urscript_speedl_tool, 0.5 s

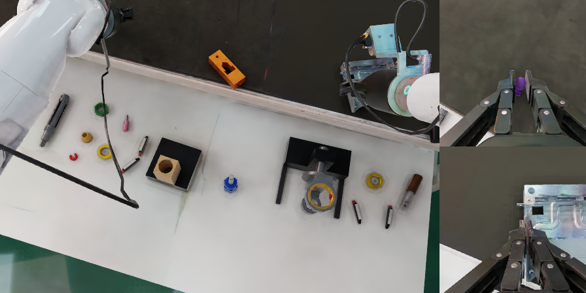R 281 668 394, -4 83 56, 100 -1 10, 2. L -246 653 563, -14 74 65, 98 0 21, 14. Camera 931, 0 94 35, 100 0 0

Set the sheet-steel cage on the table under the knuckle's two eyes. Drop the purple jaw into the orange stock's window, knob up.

speedl(in_tool([-0.050, -0.040, -0.110, 0.20, -0.13, -0.25]), a=5) # right
rq_move(255) # right
speedl(in_tool([0.006, 0.032, -0.038, -0.06, 0.00, 0.07]), a=5) # left
rq_move(255) # left
